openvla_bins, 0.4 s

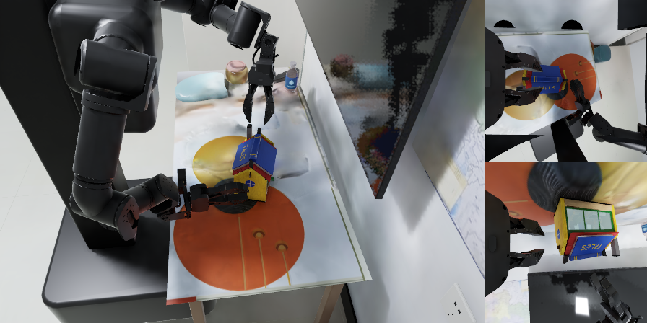R 6 100 1195, 98 -10 18, 7 -63 -77, 39. L 50 -138 1223, -7 92 38, -98 -13 12, 44. Camera 1032, 0 -70 -71

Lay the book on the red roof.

120 131 117 128 128 128 95 128 128 128 128 128 128 104
